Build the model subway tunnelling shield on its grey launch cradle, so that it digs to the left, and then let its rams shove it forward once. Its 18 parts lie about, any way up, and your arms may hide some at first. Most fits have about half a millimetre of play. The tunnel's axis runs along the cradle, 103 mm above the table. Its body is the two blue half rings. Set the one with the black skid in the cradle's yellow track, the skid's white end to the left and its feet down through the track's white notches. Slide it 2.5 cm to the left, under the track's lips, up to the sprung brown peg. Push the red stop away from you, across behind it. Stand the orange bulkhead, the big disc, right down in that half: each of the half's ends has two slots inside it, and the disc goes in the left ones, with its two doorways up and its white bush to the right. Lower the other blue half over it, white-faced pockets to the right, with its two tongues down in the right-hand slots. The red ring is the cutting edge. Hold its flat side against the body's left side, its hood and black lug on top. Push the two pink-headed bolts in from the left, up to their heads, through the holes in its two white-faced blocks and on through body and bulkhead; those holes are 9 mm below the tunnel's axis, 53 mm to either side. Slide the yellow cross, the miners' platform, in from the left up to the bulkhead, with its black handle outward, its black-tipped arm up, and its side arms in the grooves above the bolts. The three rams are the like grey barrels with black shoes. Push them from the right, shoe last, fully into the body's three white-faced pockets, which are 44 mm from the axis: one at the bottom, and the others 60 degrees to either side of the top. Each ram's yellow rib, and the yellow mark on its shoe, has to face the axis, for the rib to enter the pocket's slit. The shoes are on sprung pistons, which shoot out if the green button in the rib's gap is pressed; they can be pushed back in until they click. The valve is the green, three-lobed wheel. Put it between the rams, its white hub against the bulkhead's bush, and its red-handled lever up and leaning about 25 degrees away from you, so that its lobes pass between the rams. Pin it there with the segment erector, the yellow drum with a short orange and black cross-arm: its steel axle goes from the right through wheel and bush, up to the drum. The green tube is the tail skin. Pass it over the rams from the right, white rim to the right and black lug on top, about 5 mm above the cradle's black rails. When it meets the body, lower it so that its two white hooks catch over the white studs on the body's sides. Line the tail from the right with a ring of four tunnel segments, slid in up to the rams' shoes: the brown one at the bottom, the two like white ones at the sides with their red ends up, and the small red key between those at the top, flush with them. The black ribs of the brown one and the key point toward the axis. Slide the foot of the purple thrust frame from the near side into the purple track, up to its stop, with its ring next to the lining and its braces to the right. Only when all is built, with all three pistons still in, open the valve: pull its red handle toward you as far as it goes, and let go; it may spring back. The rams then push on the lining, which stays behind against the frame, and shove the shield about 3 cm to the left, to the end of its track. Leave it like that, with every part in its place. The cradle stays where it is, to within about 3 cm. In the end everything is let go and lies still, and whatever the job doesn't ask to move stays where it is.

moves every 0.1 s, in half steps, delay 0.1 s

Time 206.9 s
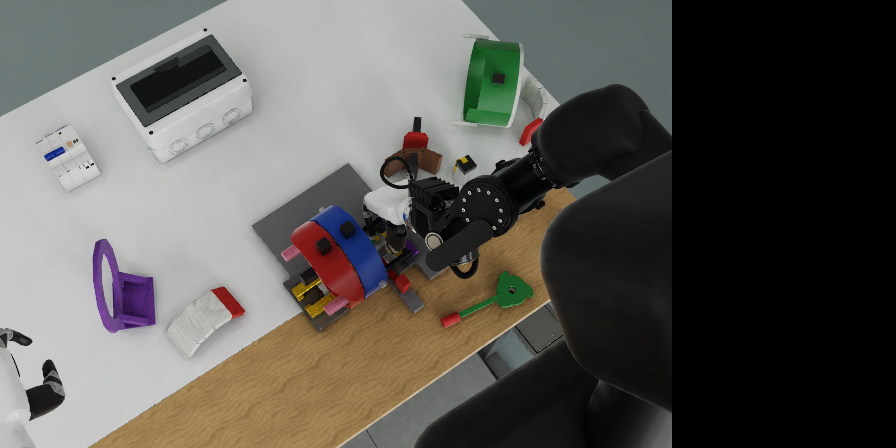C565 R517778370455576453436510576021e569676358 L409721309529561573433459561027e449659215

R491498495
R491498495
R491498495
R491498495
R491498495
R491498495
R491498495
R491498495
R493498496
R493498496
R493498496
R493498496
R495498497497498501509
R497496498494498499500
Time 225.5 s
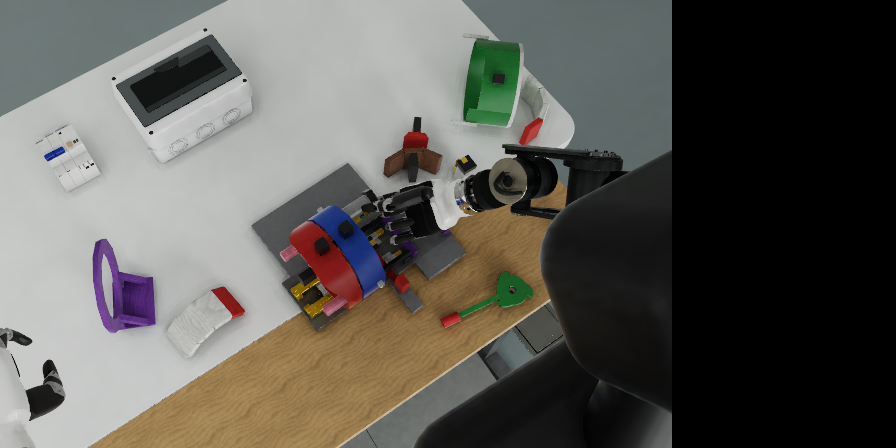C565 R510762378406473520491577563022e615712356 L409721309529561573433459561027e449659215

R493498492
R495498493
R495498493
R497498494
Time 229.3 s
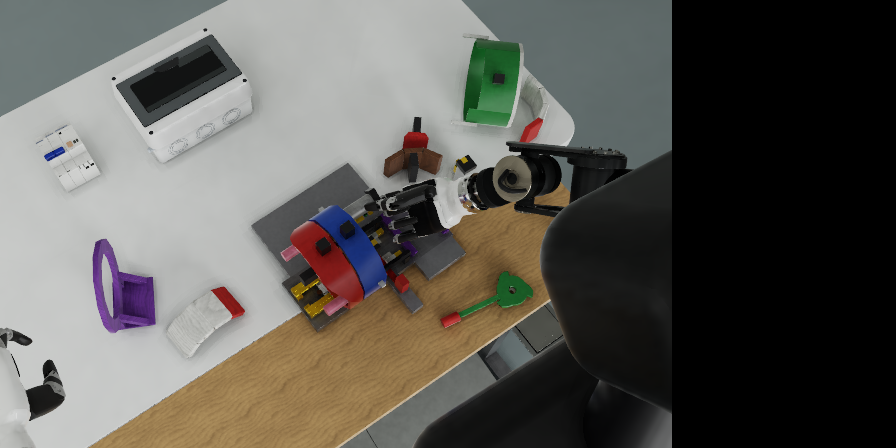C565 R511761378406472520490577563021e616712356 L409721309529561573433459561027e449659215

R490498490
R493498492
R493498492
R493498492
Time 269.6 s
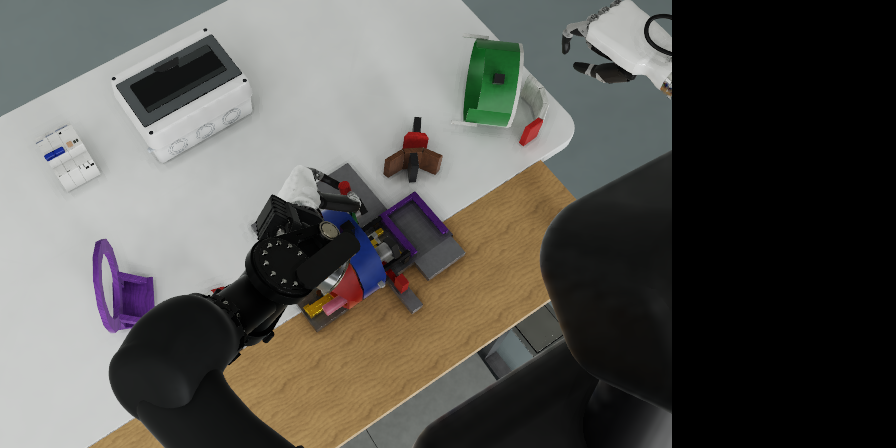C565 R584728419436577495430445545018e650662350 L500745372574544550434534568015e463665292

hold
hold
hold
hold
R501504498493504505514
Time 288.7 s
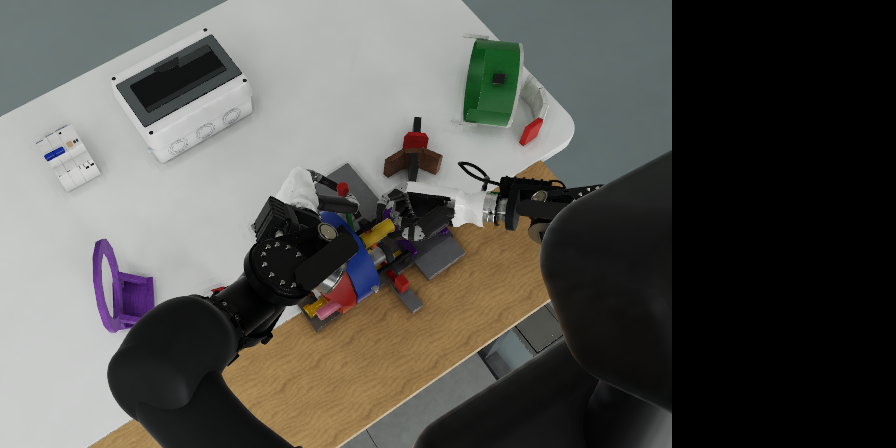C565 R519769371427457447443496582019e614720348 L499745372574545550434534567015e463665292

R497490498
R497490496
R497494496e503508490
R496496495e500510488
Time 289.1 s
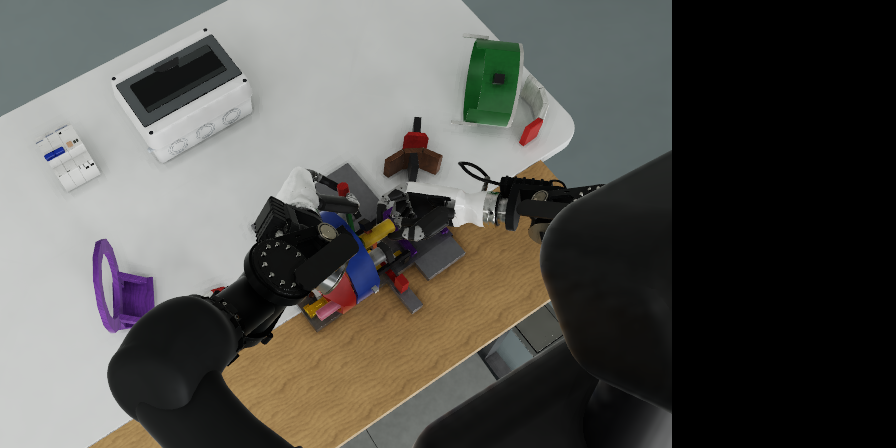C565 R519769371427457447442496582019e615720348 L499745372574544550434534567015e463665292

R495498497
R492498498
R493494501
R492492502
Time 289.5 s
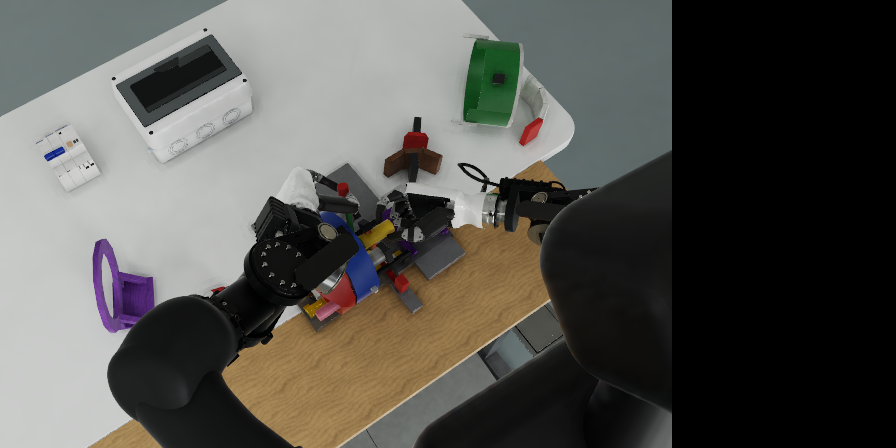C565 R519769371427456447443496582019e614721347 L499745372574544550434534567015e463665292

R496490500
R497488498
R497490498
R496492500
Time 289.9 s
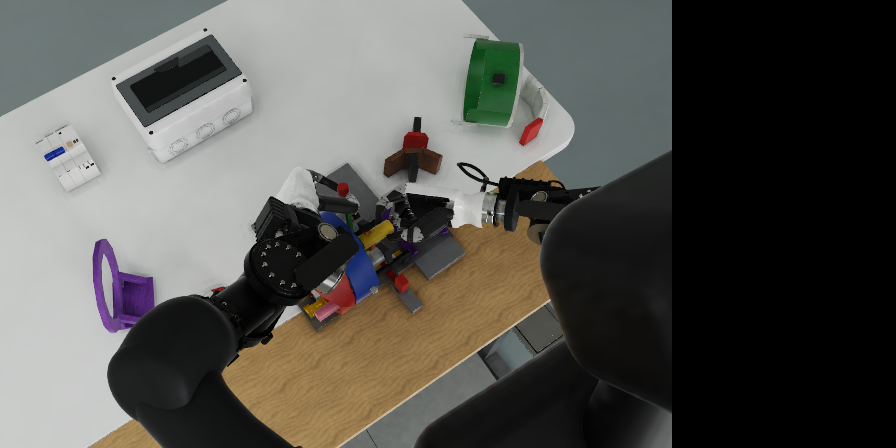C565 R519769370427457447442497582019e615721347 L499745372574544550434534567015e463665292

R496492500
R496492500
R496492500
R496492500
R496492500
R496492500
R496492500
R496492500
R496492500
R496492500
R496492500
R496492500
R496492500
R497492501
R497492501
R498492499
R499490497
R498492499
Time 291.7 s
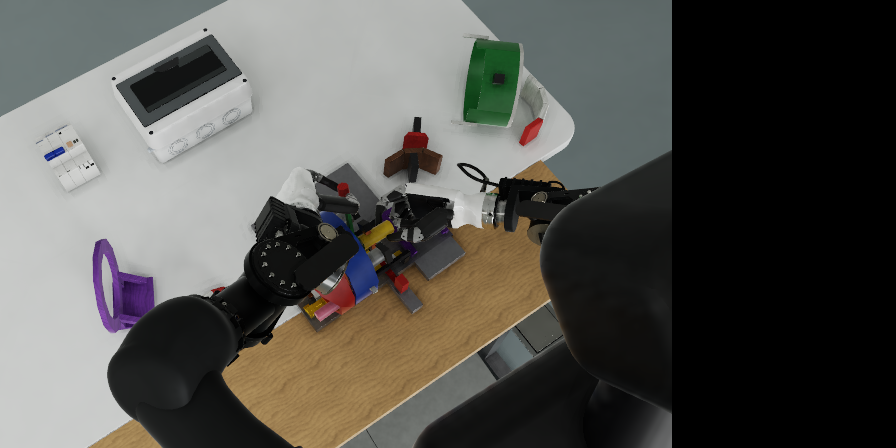C565 R519769370427457447442497582019e614721347 L499745372574544550434534567015e463665292

R496496500
R495494502
R494494503
R494490503
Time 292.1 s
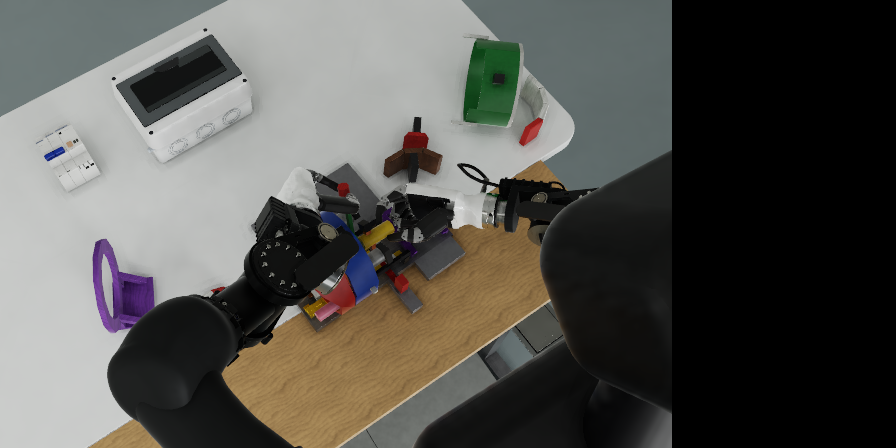C565 R519769370427457447442496582019e614721347 L499745372574544550434534567015e463665292

R495488502
R498488499
R499488497
R499492497
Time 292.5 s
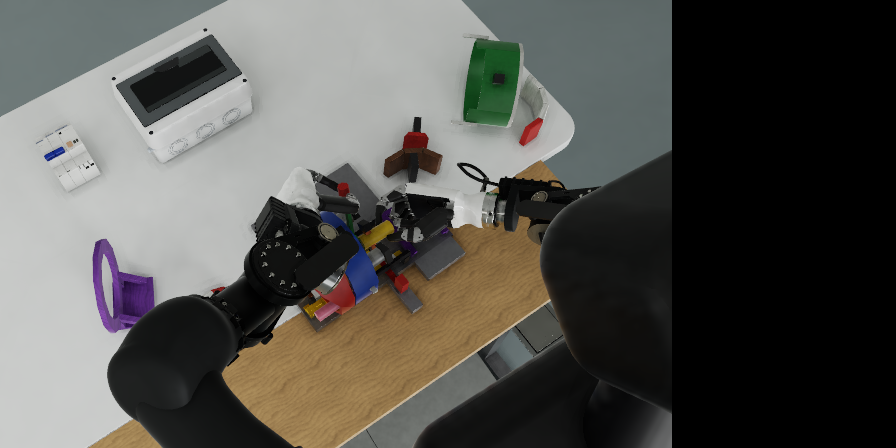C565 R519769370427457447442497582019e615721347 L500745372574544550434534567015e463665292

R497496496
R496496500
R492498502
R491494504
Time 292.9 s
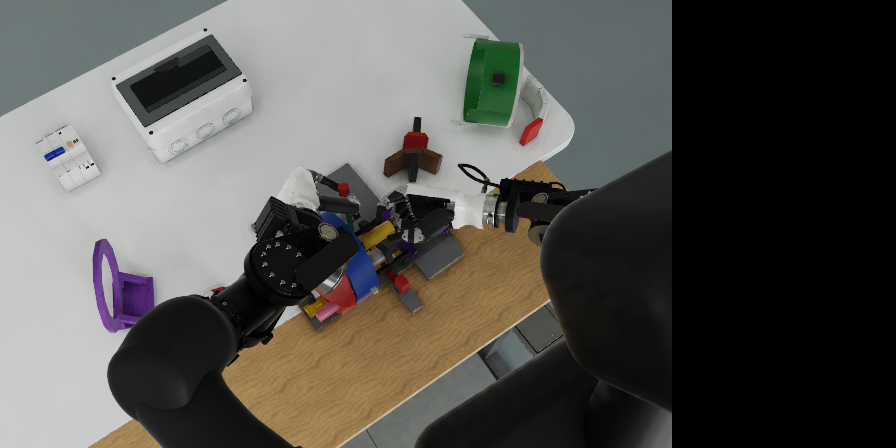C565 R519769370427457447443496582019e615721347 L499745372574544550434534567015e463665292

R493490505
R496486503e506504494
R498484499e511504492
R498488499
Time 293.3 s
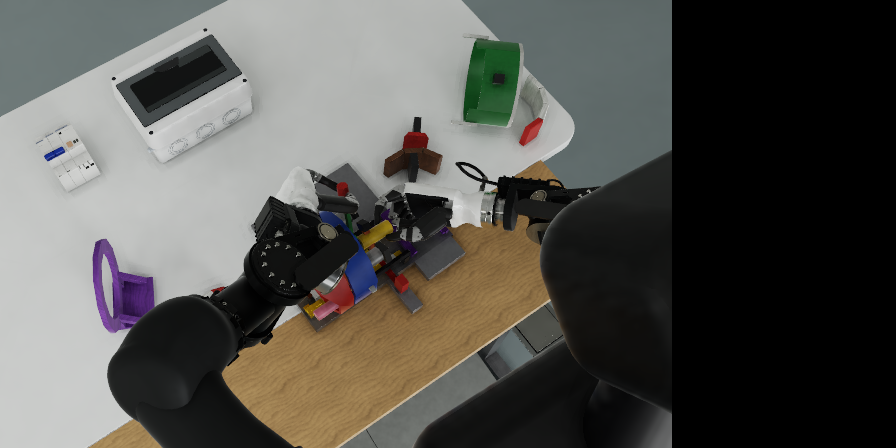C565 R519769370427458446442497581019e614722347 L499745372574544550434534567015e463665292

R497494498
R496492500
R496492500
R496492500
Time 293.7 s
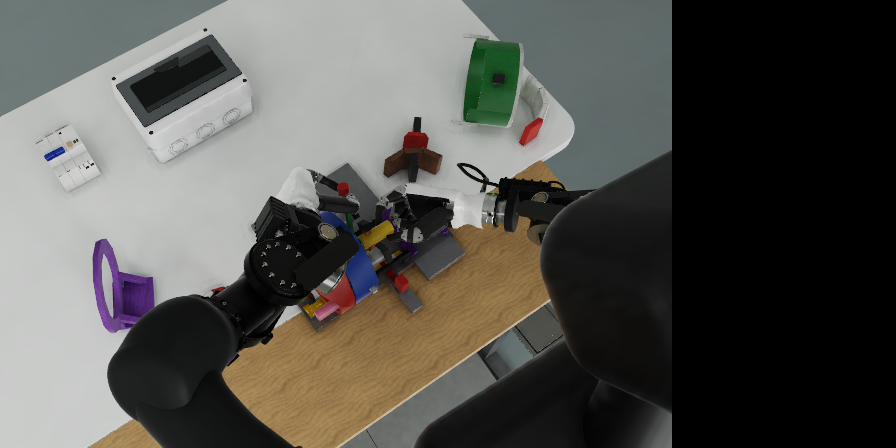C565 R519769370427457447442497582019e615722346 L499745372574544550434534567015e463665292

R496492500
R496492500
R496492500
R496492500
R496492500
R496492500
R496492500
R496492500
R496492500
R497492501
R503492504
R505492507
R509492512
R513494514
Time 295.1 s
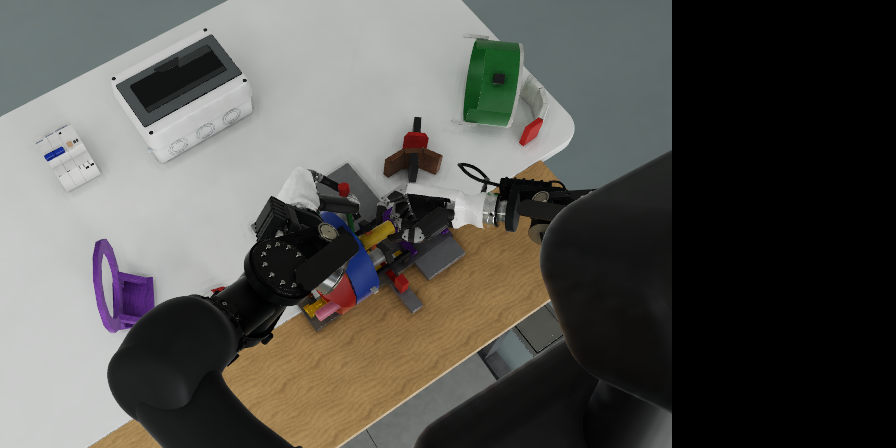C565 R519769370428457446442497581019e615722346 L500745372575544550435534568015e463665292

R509494512
R506496510
R504498509 L497502498
R502498508 L497502498
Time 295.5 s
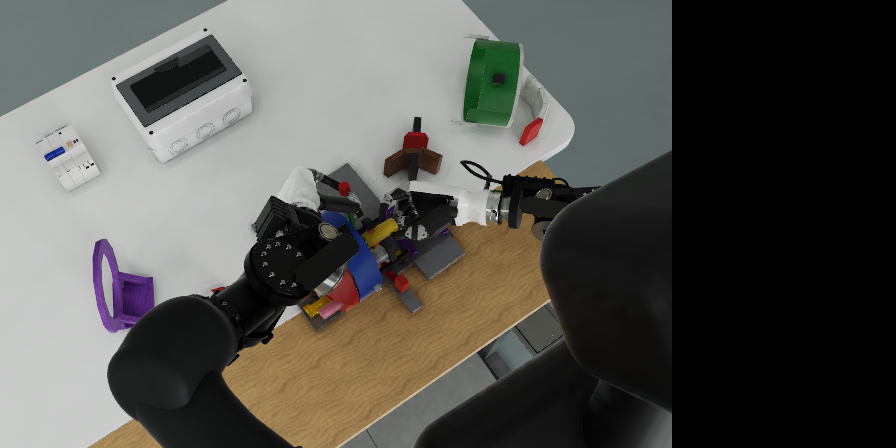C565 R520768371428456446442496581019e615722346 L500745372575544550435534568015e463665292

R502498508
R502498508
R503498506
R502498505
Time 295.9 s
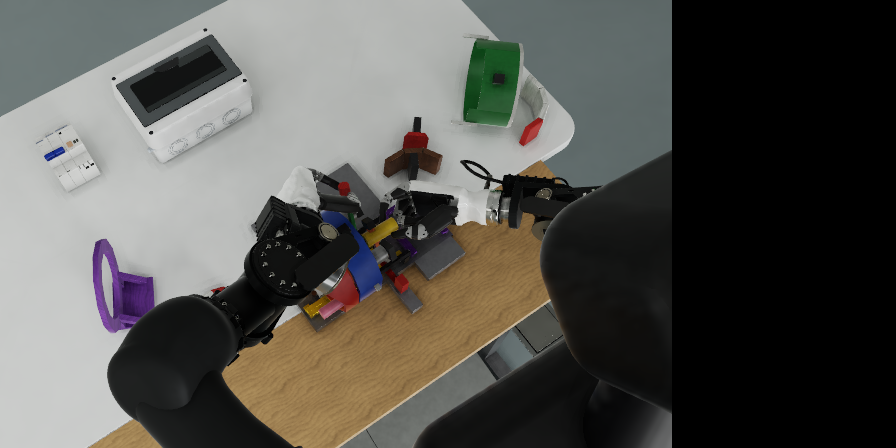C565 R521768371428456446442496581019e615722346 L500745372575544550435534568015e463665292

R502498505
hold
hold
hold
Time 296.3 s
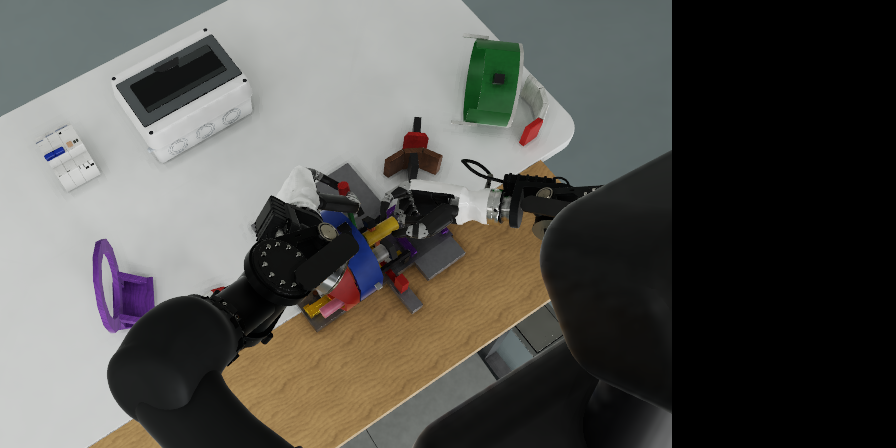C565 R521768372428456446442496581019e615722346 L500745372574544550435534568015e463665292

hold
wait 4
R498498499500500500520
R497498498500500500520
R498502495500498500511
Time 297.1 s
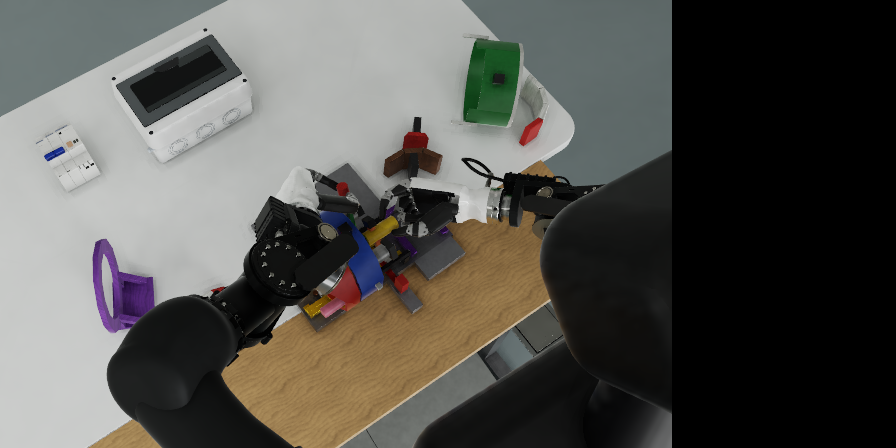C565 R520767372428456447442495582025e615722347 L499745372574544550434534567015e463665292

R503508495
R503508495
R501508494
R501508494
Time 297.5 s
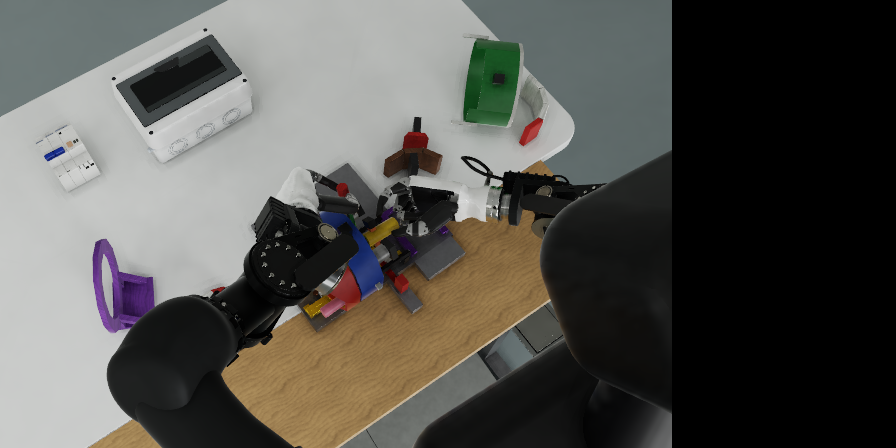C565 R520767372428455447442495582029e615721347 L499745372574545550434534567015e463665292

R501508494
R502506497
R501504498
hold
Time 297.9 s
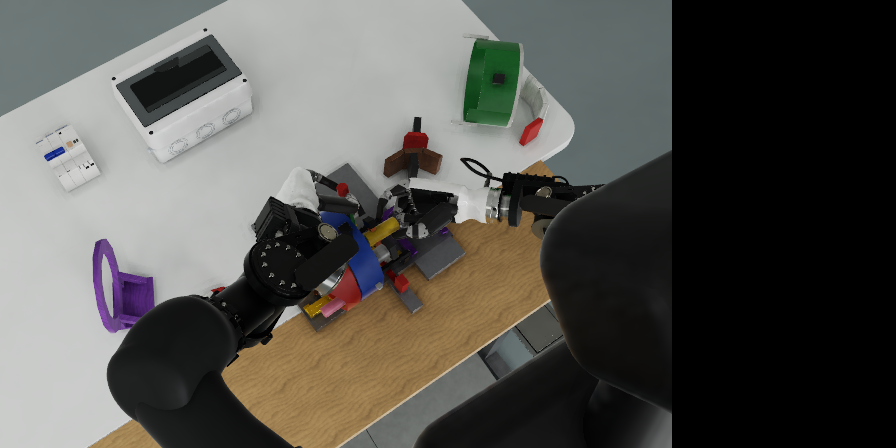C565 R520767372428456446442495581029e615722347 L499745372574545550434534567015e463665292

hold
hold
hold
hold
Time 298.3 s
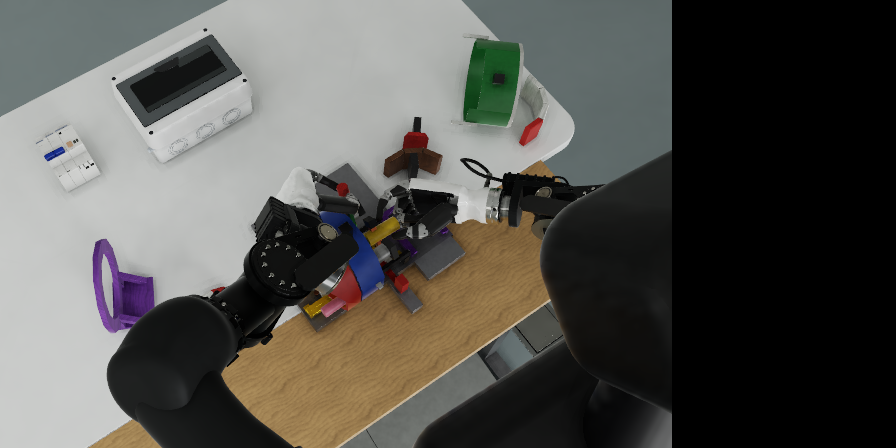C565 R520768372428456446442495581029e615722347 L499745372574544550434534567015e463665292

hold
hold
hold
hold
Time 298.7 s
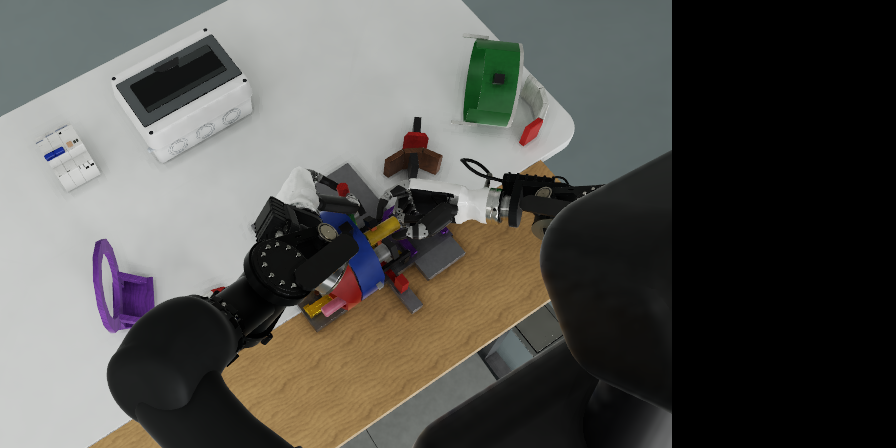C565 R520768372428456446442495581029e615722347 L499745372574544550434534567015e463665292

hold
hold
hold
hold
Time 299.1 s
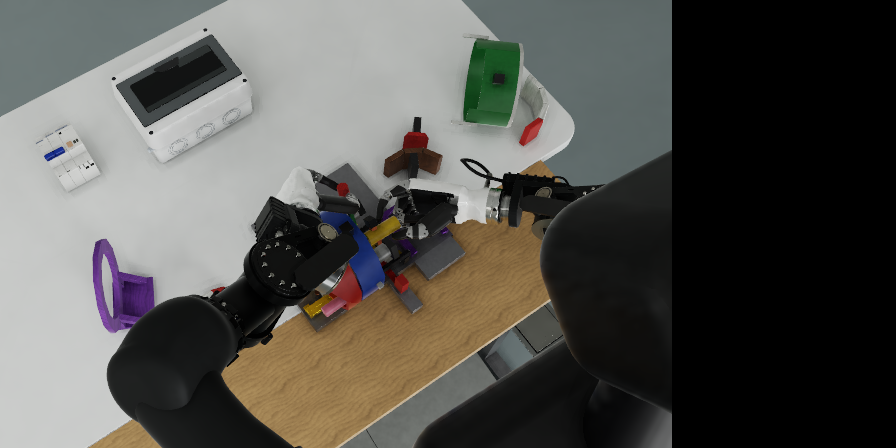C565 R520768372428456446442495581029e615721347 L499745372574544550434534568015e463665292

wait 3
R518492513
R535486524
R538482535494498490500
R531478535490494481500
R508484530489490475500
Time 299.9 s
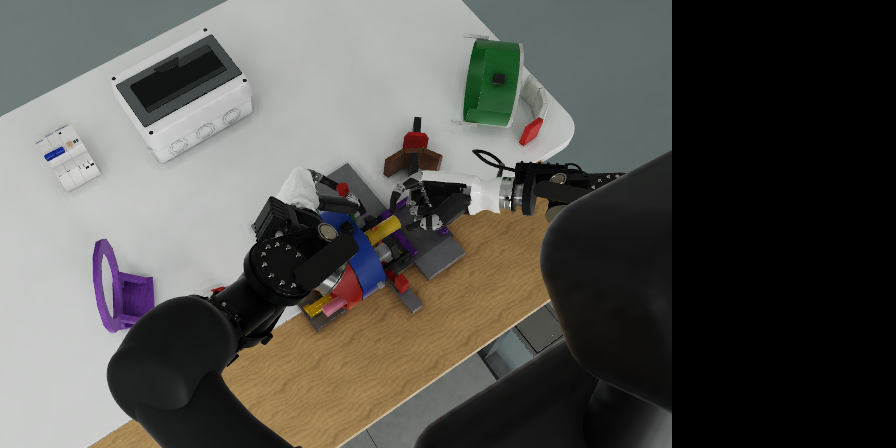C565 R526766375427457446440502580029e618719349 L499745372574544550434534567015e463665292

R490496522487486474500
R480512503490488481500
R479526493494492485500
R488520489495494493500
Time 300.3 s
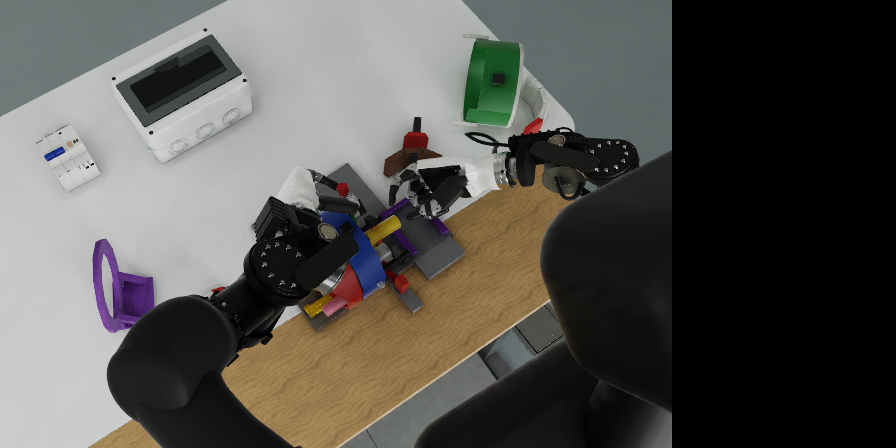C565 R525767378425465444436519574029e616714354 L499745372574544550434534567015e463665292

R494502499
R498496503
R497496501
hold
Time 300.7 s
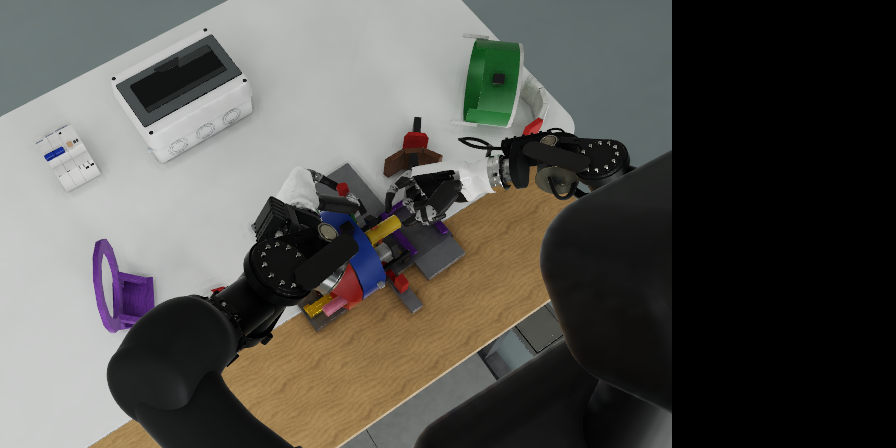C565 R524769377426466443435521573029e613715354 L499745372574544550434534568015e463665292

hold
hold
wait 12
R497500498501502498474
R493500496501502498474
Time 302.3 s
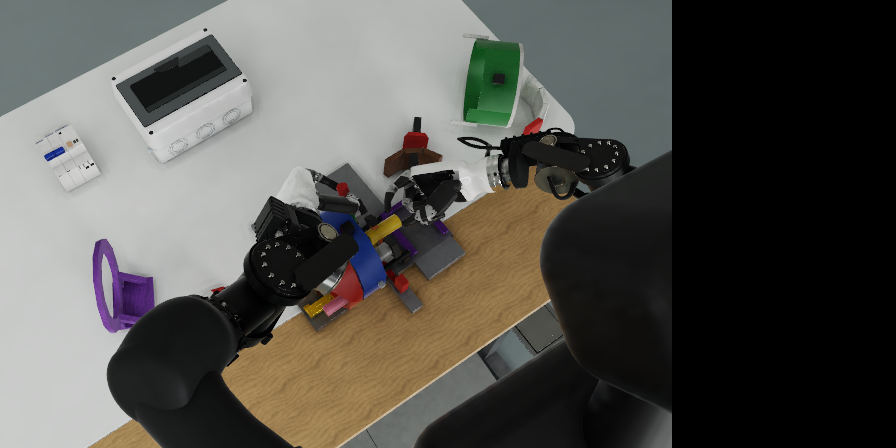C565 R524768377425466443435521573025e613715354 L499745372574544550434534568015e463665292

R492502493500500500489
R494502494500500500505
R494502494
R494500490
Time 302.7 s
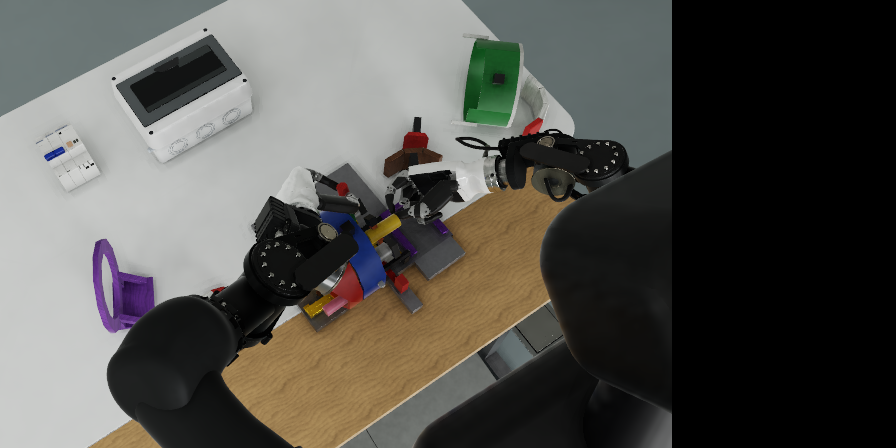C565 R523768377424467443436521574003e613715354 L499745372574544550434534567015e463665292

R494500490
R496500491
R496500491
R498502495
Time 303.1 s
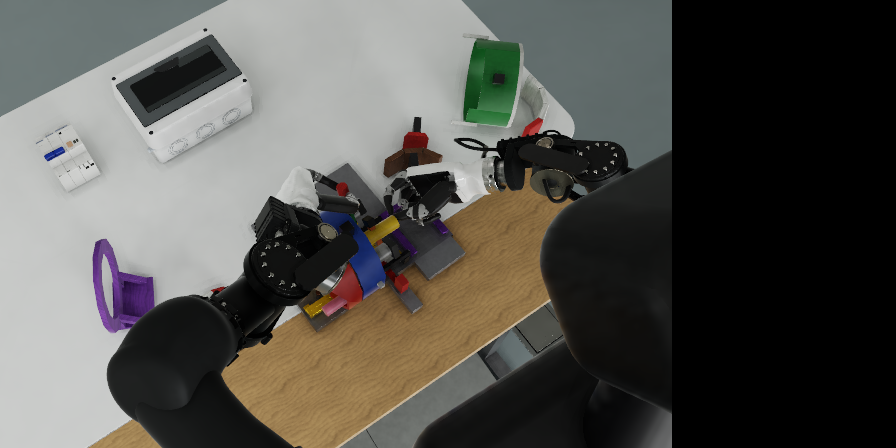C565 R522768376425467443436521574003e613715354 L499745372574544550434534567015e463665292

R500502496
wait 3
R500500496
R498498495
R497500494
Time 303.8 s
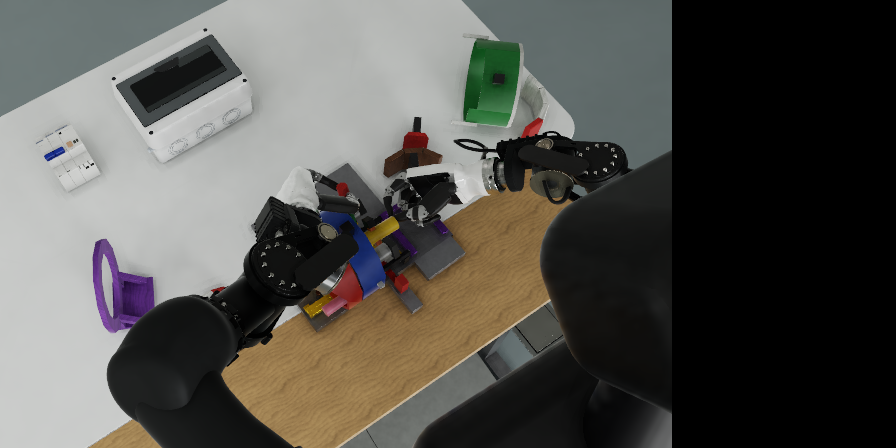C565 R522768376425467443436521574003e614715354 L499745372574544550434534567015e463665292

R497500494
R494502494
R491500495
R490498494
